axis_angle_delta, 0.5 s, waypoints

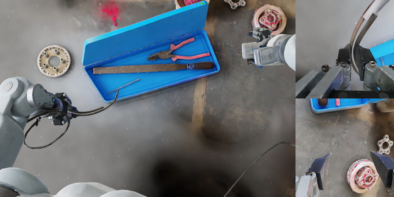R 611 -95 141, 24 34 -91, 77 51 39, 60. L 227 308 80, 12 -31 -94, 93 38 0, 9. Camera 127 33 1430, 17 7 -98, 38 -92 0

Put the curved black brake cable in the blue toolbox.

right position: 0.0 0.0 0.0; rotation: -0.73 0.63 0.27 0.1; gripper: 6.0
left position: 15.2 -11.5 0.1; rotation: -0.04 -0.04 1.00 14.7; gripper: 0.0
